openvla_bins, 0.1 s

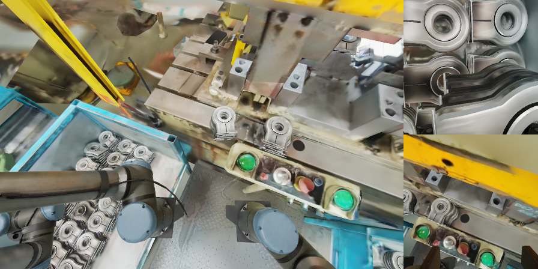R 453 -46 57, 3 -6 100, 100 1 -3, 87. L -752 392 774, -24 30 92, -89 -45 -8, 69. Camera 1055, -2 -41 -91

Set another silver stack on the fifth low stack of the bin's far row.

128 128 128 128 128 128 255 128 128 128 128 128 129 85
